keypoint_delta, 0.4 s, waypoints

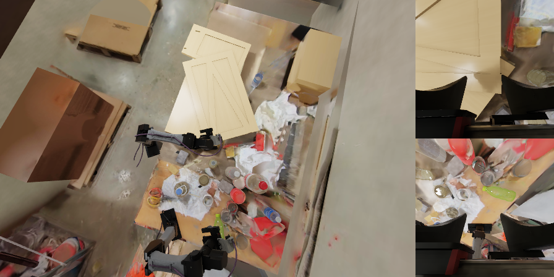R 30 941 -371, 44 88 16, 31 2 -95, 87. L 16 1080 185, 61 71 37, 25 27 -93, 87. Camera 1239, 0 99 16, 100 0 0

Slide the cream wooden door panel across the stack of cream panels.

R500500500500500500500500500 L453498567476519508493500505
